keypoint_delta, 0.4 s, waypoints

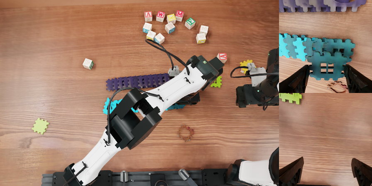R 356 794 225, 0 100 0, 100 0 4, 80. L 109 838 241, -20 98 -4, 98 20 8, 52. Camera 887, -3 95 31, 100 3 0

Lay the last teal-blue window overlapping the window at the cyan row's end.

R500500500495500500504500500 L504494502502498503510504502
